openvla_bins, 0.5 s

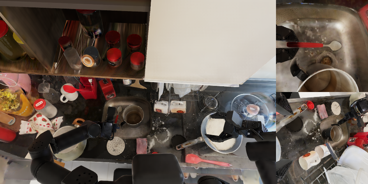R 364 181 939, -59 8 80, 42 -82 39, 103. L -166 236 1239, 4 11 99, 99 14 -6, 14. Camera 1197, 1 -43 -90

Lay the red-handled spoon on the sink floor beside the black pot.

128 128 128 128 128 128 255 127 145 149 128 128 128 0
